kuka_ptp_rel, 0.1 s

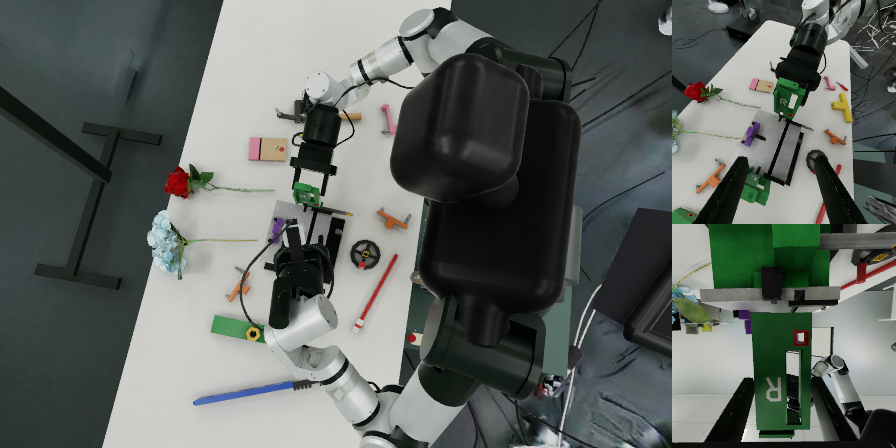R joints -42 -49 48 -72 -146 57 -25, 331 -73 205, 0 96 -27, -100 0 0, 59. L joints -23 42 -8 -128 70 74 116, 303 82 289, 19 -70 -69, -94 -34 9, 69. Camera 198 234 1250, 5 -22 -97, -98 -22 0

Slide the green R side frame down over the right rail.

R: PTP_REL {A1 0.00, A2 0.15, A3 -0.01, A4 0.45, A5 -0.01, A6 0.25, A7 -0.22}
R: GRIP(18.4)
L: GRIP(69.4)
